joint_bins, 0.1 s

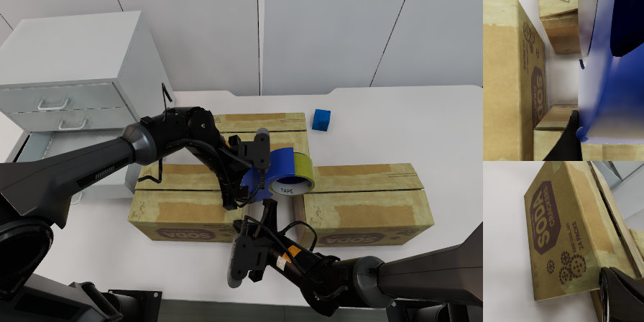R joints 76 102 -32 43 -40 -67, 171 59 164, 57 66 -49, 76 -20 62, 0. L joints -41 99 -65 -24 53 68, 247 40 193, -2 -39 -92, -100 1 2, 58. Camera -11 9 705, 53 8 -84, 3 -100 -8

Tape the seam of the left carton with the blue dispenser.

128 128 127 130 128 128 0 128 128 129 127 128 129 42
